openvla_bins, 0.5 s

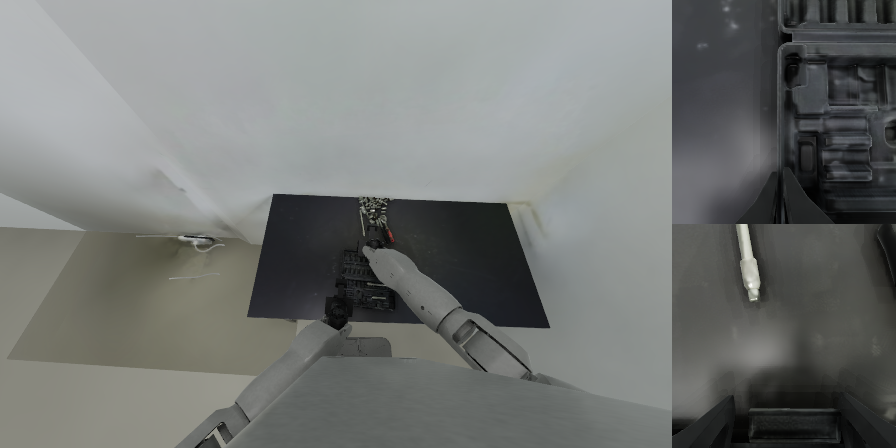R 146 108 1016, 4 6 100, 100 8 -4, 62. L 16 298 915, 5 -8 100, 100 9 -4, 4. Base. Head 0 63. Camera 976, -1 -46 -89

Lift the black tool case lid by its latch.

130 128 127 128 130 127 125 128 128 128 128 128 128 0 128 128 128 128 128
